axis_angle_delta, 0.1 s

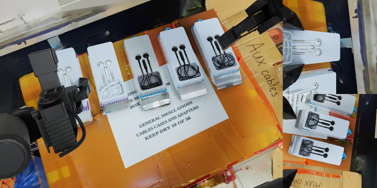R 426 -254 185, 23 7 -97, 26 -97 -1, 99. L 475 168 54, 65 0 -76, 0 -100 0, 72. Camera 164 54 698, 34 -10 -94, -28 -96 0

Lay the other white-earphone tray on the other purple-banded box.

right position: 0.0 0.0 0.0; gripper: 10.0
left position: -0.2 -0.1 -1.4; rotation: -0.30 0.94 -0.18 0.4; gripper: 3.7
